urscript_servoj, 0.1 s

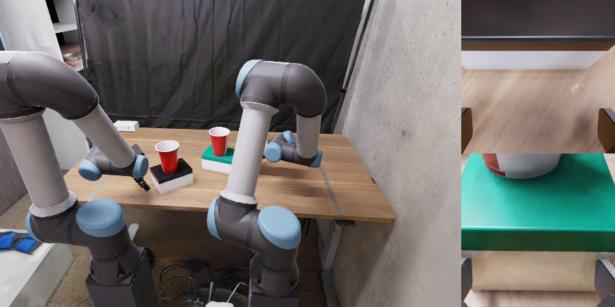R joints -201 -59 118 -141 -35 -99, 586 -113 48, 22 79 -57, 96 -27 -1, 85. L joints -184 -88 149 -167 -108 47, 371 282 54, 24 -33 -92, -80 -60 0, 85. Camera -541 -154 757, 86 6 -51, 7 -100 0
servoj([-3.5039, -1.0380, 2.0641, -2.4678, -0.6194, -1.7228]) # right
rq_move(0) # right
servoj([-3.2115, -1.5314, 2.5960, -2.9116, -1.8809, 0.8165]) # left
rq_move(0) # left

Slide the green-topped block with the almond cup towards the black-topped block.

servoj([-3.4197, -0.9950, 2.0379, -2.6027, -0.6072, -1.5779]) # right
